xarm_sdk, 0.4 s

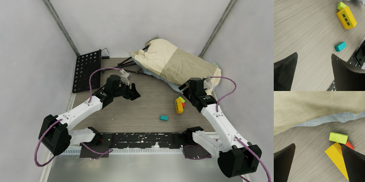R 280 -297 150, 71 -26 -65, -62 -66 -42, 87. L 256 38 173, 44 -75 -49, -57 -66 49, 64. Camera -110 13 854, 49 2 -87, -1 -100 -3
right.set_servo_cartesian([279.9, -296.6, 149.8, -147.5, -39.3, -65.3])
right.set_gripper_position(850)
left.set_servo_cartesian([256.3, 37.7, 172.6, 135.3, -45.9, -5.8])
left.set_gripper_position(622)

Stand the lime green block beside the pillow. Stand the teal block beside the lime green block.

right.set_servo_cartesian([283.0, -307.4, 70.9, -160.1, -38.3, -64.8])
left.set_servo_cartesian([219.9, -78.9, 151.1, 141.2, -75.2, -41.4])
